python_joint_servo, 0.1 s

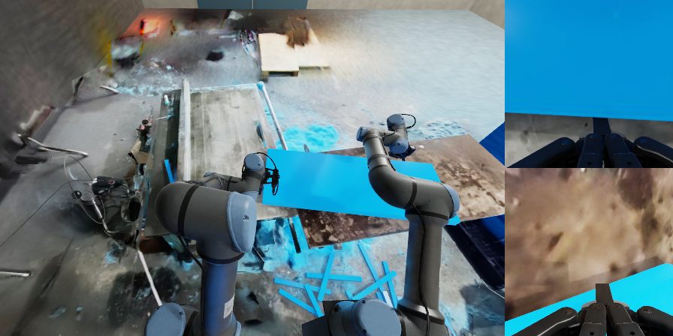R joints -107 -157 -37 -72 57 -9, 764 -828 41, -10 -54 -83, -15 -82 55, 0. L joints -104 -120 -107 -26 84 85, 590 -9 37, 25 -16 -96, -95 16 -27, 1. Camera -47 65 997, 62 -2 -78, -2 -100 1
right.servo_j([-1.873, -2.737, -0.643, -1.258, 0.998, -0.152])
right.gripper.move(0.000)
left.servo_j([-1.814, -2.086, -1.876, -0.461, 1.470, 1.484])
left.gripper.move(0.001)

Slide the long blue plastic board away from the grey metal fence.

right.servo_j([-1.882, -2.741, -0.642, -1.253, 0.998, -0.162])
left.servo_j([-1.818, -2.047, -1.864, -0.517, 1.470, 1.464])
left.gripper.move(0.000)
